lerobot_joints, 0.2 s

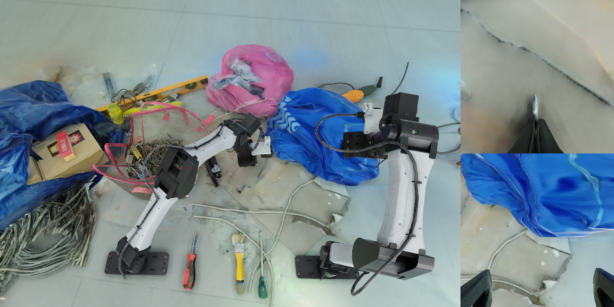R joints -12 77 100 -86 -6 -10, 271 -349 310, 47 1 -88, 0 -100 -2, 76. L joints -40 143 122 -55 17 42, 380 -77 18, -1 -38 -92, -99 -9 5, 4. Camera -151 0 956, 52 1 -85, 2 -100 0
{"right_j1.pos": -11.8, "right_j2.pos": 77.1, "right_j3.pos": 100.1, "right_j4.pos": -85.9, "right_j5.pos": -6.0, "right_j6.pos": -10.0, "right_grip.pos": 78, "left_j1.pos": -40.3, "left_j2.pos": 143.2, "left_j3.pos": 122.4, "left_j4.pos": -54.6, "left_j5.pos": 17.3, "left_j6.pos": 41.9, "left_grip.pos": 4}

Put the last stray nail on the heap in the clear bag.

{"right_j1.pos": -11.8, "right_j2.pos": 77.1, "right_j3.pos": 100.1, "right_j4.pos": -85.9, "right_j5.pos": -6.0, "right_j6.pos": -10.0, "right_grip.pos": 78, "left_j1.pos": -39.4, "left_j2.pos": 135.5, "left_j3.pos": 125.5, "left_j4.pos": -65.1, "left_j5.pos": 15.8, "left_j6.pos": 44.2, "left_grip.pos": 0}
